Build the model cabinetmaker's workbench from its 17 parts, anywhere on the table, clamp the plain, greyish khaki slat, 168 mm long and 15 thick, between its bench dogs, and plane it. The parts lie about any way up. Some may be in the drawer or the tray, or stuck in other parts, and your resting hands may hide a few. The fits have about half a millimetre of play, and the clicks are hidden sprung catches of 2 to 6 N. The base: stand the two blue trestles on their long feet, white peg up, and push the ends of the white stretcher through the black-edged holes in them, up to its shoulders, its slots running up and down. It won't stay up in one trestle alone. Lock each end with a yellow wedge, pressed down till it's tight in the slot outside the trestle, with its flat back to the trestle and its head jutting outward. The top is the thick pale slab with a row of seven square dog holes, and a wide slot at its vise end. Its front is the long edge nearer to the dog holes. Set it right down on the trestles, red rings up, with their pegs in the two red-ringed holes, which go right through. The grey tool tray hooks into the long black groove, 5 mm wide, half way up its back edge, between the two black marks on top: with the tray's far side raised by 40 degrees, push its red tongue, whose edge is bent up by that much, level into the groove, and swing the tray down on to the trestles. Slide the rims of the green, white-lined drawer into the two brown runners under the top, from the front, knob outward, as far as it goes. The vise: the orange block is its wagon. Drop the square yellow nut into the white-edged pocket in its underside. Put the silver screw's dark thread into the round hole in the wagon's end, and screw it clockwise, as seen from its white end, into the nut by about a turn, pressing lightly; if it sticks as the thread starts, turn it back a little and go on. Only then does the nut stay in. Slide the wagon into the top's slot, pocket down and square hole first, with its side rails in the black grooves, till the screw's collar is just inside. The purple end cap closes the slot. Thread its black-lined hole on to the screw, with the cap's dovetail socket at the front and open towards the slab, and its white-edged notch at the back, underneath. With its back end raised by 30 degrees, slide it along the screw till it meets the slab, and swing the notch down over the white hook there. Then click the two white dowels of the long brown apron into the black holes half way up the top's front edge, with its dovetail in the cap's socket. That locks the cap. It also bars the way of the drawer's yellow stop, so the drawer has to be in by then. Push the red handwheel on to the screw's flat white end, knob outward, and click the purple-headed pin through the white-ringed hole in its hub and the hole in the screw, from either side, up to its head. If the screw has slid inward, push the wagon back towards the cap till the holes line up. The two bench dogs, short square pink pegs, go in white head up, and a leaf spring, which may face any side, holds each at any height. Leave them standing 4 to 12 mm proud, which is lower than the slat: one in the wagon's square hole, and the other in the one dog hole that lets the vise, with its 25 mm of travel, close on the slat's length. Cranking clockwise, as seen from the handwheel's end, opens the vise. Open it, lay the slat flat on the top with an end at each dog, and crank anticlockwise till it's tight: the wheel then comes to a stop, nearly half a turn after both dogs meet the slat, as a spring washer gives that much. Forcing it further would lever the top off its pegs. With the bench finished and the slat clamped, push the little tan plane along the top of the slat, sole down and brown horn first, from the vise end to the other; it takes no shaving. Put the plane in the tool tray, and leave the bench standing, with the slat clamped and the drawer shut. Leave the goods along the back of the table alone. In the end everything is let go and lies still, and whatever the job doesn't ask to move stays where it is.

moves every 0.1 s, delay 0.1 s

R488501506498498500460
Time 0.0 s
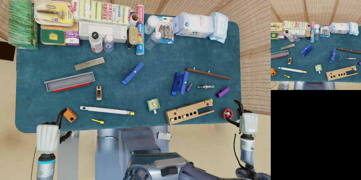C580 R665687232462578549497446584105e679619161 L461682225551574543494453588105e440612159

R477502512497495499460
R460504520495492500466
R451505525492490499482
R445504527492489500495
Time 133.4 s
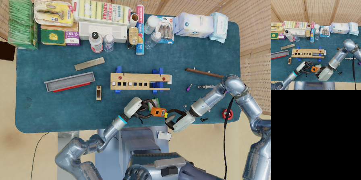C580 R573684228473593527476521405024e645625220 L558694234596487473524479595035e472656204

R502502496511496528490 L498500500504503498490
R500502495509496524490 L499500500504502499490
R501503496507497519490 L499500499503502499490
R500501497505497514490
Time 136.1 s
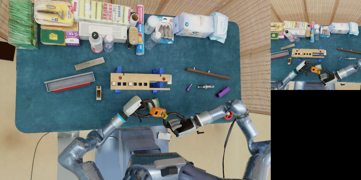C580 R573688226432541561456544422023e663647193 L557694234594487469527473592035e474657203

hold
R499504502501501500490
R497506504502501500490
R498505501500500500490
R499503498
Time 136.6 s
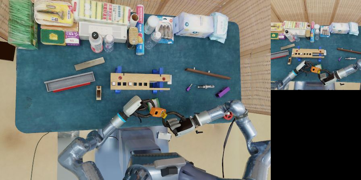C580 R572690227432539562455545423023e662647194 L557694234594487469527473592035e474657203

R499502499493497501490
R500502500488494502490
R500501501488493502490
R500501501489494502490
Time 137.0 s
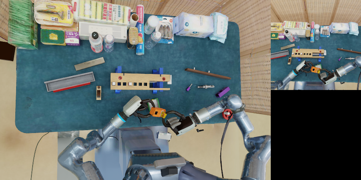C580 R572690228428545553460535415023e658648200 L557694234594487469527473592035e474657203

R499502501493497501490
R498504502
R498503501
R499502500
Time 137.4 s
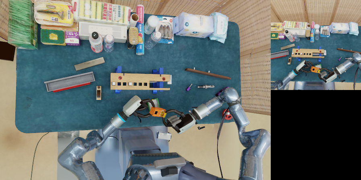C580 R572691228426547548462529412023e653648205 L557694234594487469527473593035e474657203

R499502500 L501499499
R499502500 L501499499
L501499499
L501499499
L501499499
L501499499
R500501500500500500518 L501499499
R500500501500500500518 L501499499
R500500501500500500513 L501499499
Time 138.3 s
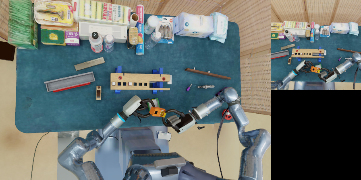C580 R572691228426547548462529412025e653648205 L557694234594487469527473593035e474657203

R500500500500500500505
hold
hold
hold
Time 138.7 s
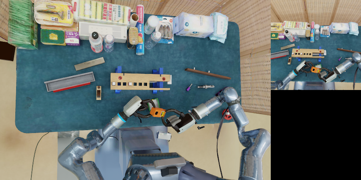C580 R572691228426547548462529412029e653648205 L557694233594487469527473592035e474657203

hold
hold
R511503496500500500506
R521506493500500500506
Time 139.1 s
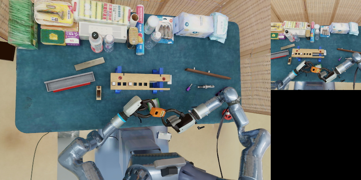C580 R573691228425546548462529412030e654647204 L557694234594487469527473592035e474657203

R527493493497503500505
R526478495494506501500
R529477504489512505500
R533485511483518507500
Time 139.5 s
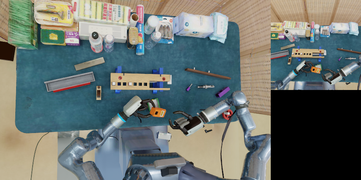C580 R583686227429549550453519414032e660647197 L557694234594487469527473592035e474657203

R537492515479522507500
R538493516479523508500
R539495517479524508500
R538496517479523508500
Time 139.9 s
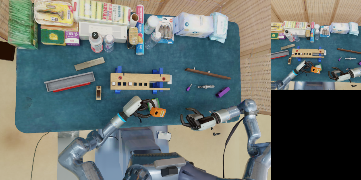C580 R599683233441560554427488433032e665649188 L557694234594487469527473592035e474657203

R538497517480523509500
R538497517480523509500
R538498517479524508500
R538498518480524507500
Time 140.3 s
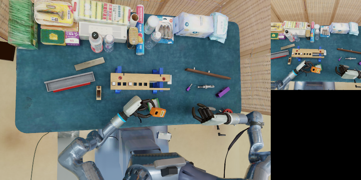C580 R614683240451571551413462469032e668650177 L557694234594487469527473592035e474657203

R539498518480524507500
R540499518480523507500
R540499518480523507500
R540499518480524507500
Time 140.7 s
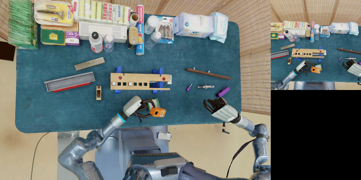C580 R630683248458581542415449513032e671647164 L557694234594487469527473592035e474657203

R539500517479524507500
R539502517479523507500e508477478
R539503517479523506500
R539505516479523506500
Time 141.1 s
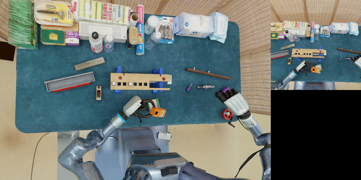C580 R643683254460587530430450550032e674640155 L557694234594487469527473592035e474657203

R538507516479523506500
R538510516478523507500
R538514515478523507500
R537517515479523506500
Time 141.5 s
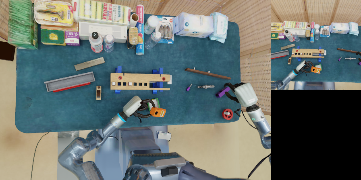C580 R660688262457589513462469587032e677630155 L557694234594487469527473592035e474657203

R533528514479522505500
R531537513479521505500
R520549508485515504500
R511557503491509501500
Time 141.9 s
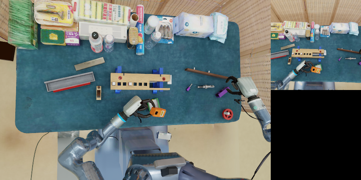C580 R672702267452588502490492599032e678627164 L557694234594487469527473592035e474657203

R500561499494506502500
R497556500495505502500
R495543500497503502500
R493531500498501501500
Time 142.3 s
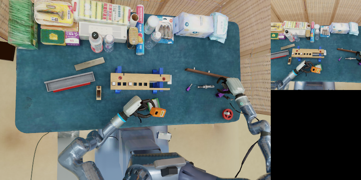C580 R672725266450587499498500600032e675638170 L557694234594487469527473592035e474657203

R495515501
R497504501e497508498
Re498505497
hold
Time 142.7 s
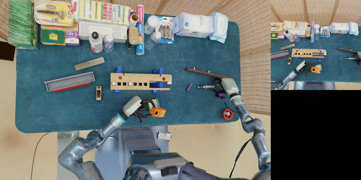C580 R670728267450586498498501600032e673643171 L557694234594487469527473592035e474657203

hold
hold
hold
hold
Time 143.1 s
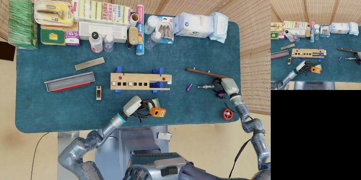C580 R670728267450586498498501600032e673644171 L557694234594487469527473592035e474657203

hold
hold
R498507501
R495515501501499500500
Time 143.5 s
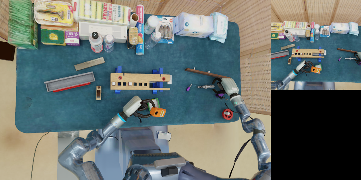C580 R671729267450587499498501600032e672645171 L557694234594487469527473592035e474657203

R492518501
R491517501
R494512501
R495508500
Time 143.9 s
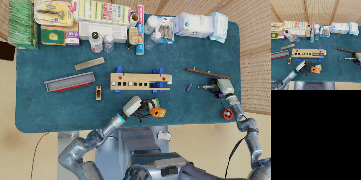C580 R668736267450587499497500600032e669650172 L557694234594487469527473592035e474657203

R497503501
R498501501
hold
hold
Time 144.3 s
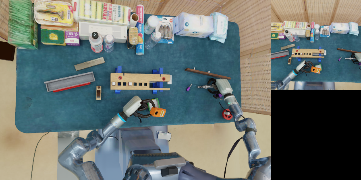C580 R668737267450586499497500600032e668651173 L557694234594487469527473592035e474657203

hold
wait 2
R500499500500500500464
R500499500500500500464
R500500500500500500490
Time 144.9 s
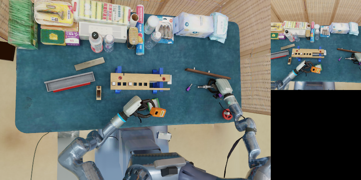C580 R667737267450586499497500600015e668651173 L557694234594487469527473592035e474657203

R501500500500500500490
R501500500500500500490
hold
hold
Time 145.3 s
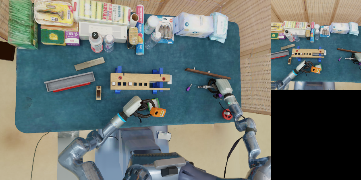C580 R668737267450586499497500600015e669649172 L557694234594487469527473592035e474658203

hold
R500489500 L498503501492501496490
R500478500 L496506502484501492490
R489470493494502500490 L494511502478501490490
R477468484487505500490 L493512503474502488490
R464470478482506499490 L493514504473502488490
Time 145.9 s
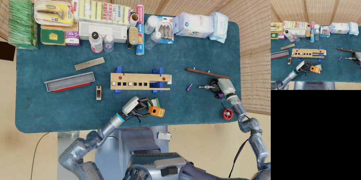C580 R662726264448585493500508600015e673638174 L554696235589462474527498596035e475659202

R459473474479507498490 L494514503473502488490
R456474471477507498490 L494513502473502488490
R456474471477508499490 L494513502474502488490
R457475472478508499490 L495511502478502490490
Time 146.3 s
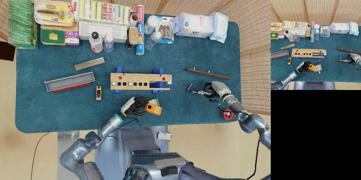C580 R642716253446580472510539592015e673614189 L551701237578438493532530590035e475660201

R456476472477508499490e465453549 L497510501482502492490
R454477472477509499490e461462544 L499505499490501496490
R454476473478509499490 L501502498
R454477472477509500490
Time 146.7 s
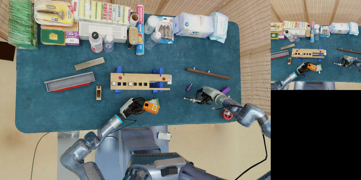C580 R624706242443569455521565573015e659600207 L550703237573432502536542583035e476660201

R452477472477509501490
R449477472477509501490
R450478472477508501490
R453480473478508501490 Le496500496
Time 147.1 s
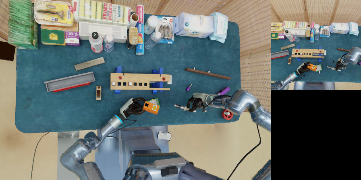C580 R606698232437554444528583549015e647599216 L550703237573432502536542583035e475660201

R455481475480507500490 Le495500496
R465490487487504500490
R473499498494502500490e479516511
R487502501e490511505
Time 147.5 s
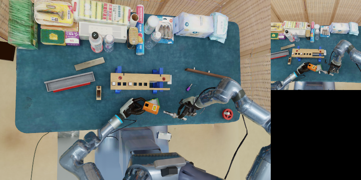C580 R590692225432540439530591527015e635603223 L550703237573432502536542583035e475660200

R495501499
hold
hold
hold
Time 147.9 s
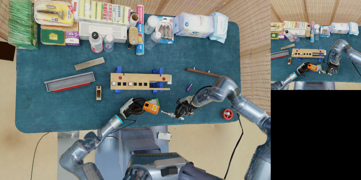C580 R588692225432540439531592526015e633605225 L550703237573432502536542583035e474660200

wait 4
R495502501502500501490
R489503503504500501490
R491502502503500501490
R497501501
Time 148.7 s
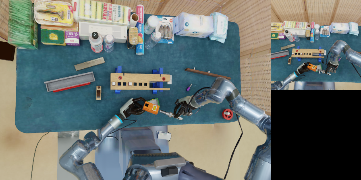C580 R586693225432541440530591528015e632605225 L550703237573432502536542583035e474660200

hold
hold
R497501501
R495501502
R494502502
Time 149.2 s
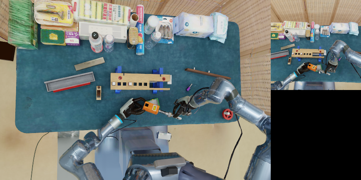C580 R585693226431541440530591528015e632605225 L550703237573432502536542583035e474660200

R494502502
R494502502
R494502502
R497501501
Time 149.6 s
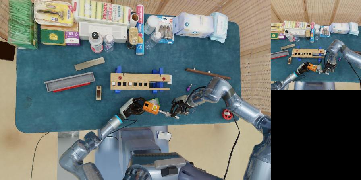C580 R582694227431541440530591529015e629606226 L550703237573432502536542583035e474660200

hold
hold
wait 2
R498501501
R495501502
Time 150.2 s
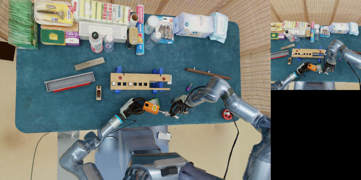C580 R581694227431541440530591528015e628607226 L550703237573432502536542583035e474660200

R495501502
R495501502
R494501502
R494501502
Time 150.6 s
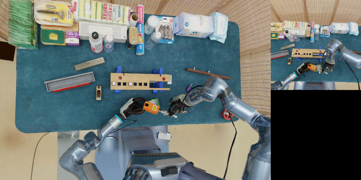C580 R579694228431541440530591528015e626607226 L550703237573432502536542583035e474660200

R495502502
R494502503
R495501502501500501490
R496500501
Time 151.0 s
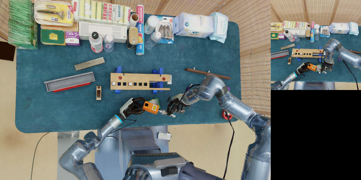C580 R578695228432542440531591529015e624608227 L550704237574432503536542583035e474660200

R500500500500500500490
hold
hold
hold
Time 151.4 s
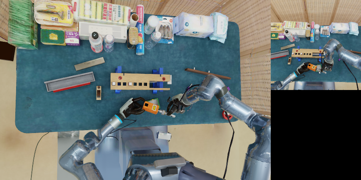C580 R578695228432542440531591529015e624608227 L550704237574432503536542583035e474660200

hold
R499500500500500500528
R499500500500500500528
R500500500500500500516
R500500500500500500505
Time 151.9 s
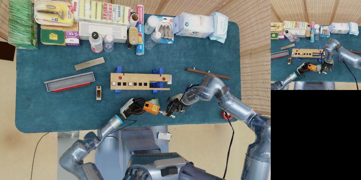C580 R577695228432542440531591529029e624608227 L551703237573432502537542583035e474660200

hold
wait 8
R507496506
R515491513
R518475516503500502500
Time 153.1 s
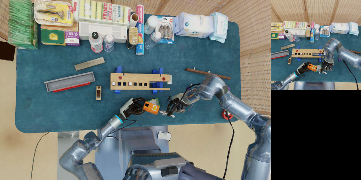C580 R579694230432541439530591529030e625607226 L550703237573432502536542583035e474660200

R516461515506500505500
R509466514514498512500 L495500500494498497490
R504478513520497517500 L490500500488496493490
R501488513523495519500 L485501500484494489490
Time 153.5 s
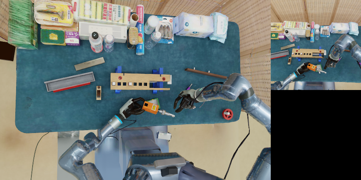C580 R583683235428541443518589541030e637600221 L549703237571430508536545581035e474660200

R501492514524495520500e555500465 L483501500481493487490
R501496515524495521500e553510462 L483500500480493487490
R501498515524495521500 L483499501481493488490
R500500514524495521500 L485500501484494490490
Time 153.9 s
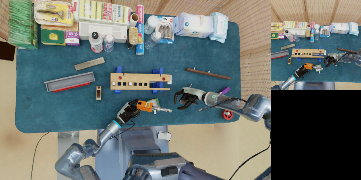C580 R583680242420534451486569571030e661602205 L541703238552424538539561569035e470660197

R499502514525496521500 L488501500486496491490
R498508513524496522500 L494501499493498495490
R497512512523495522500
R496526510518499520500
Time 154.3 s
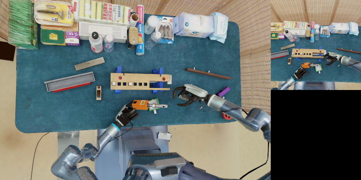C580 R584684246417529453461531587030e672622189 L538703238545425549541565563035e468659196

R495538508513501519500
R482527498507501514500
R469508491503501511500
R471495490502499504500
